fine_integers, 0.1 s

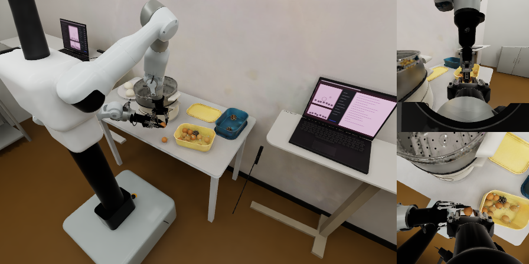R 391 -131 124, 0 0 -100, 54 -84 0, 51. L 391 -136 122, 50 -81 -31, -85 -53 0, 36. Camera -252 -836 913, 61 42 -68, 57 -82 0
39074,-13087,12442,-30169,-8761,-37,5103,39082,-13553,12152,18921,-10524,13774,3601

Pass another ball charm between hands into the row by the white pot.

39396,-13402,13525,-30237,-8518,-36,5810,39023,-13493,11373,18958,-10531,13729,2384
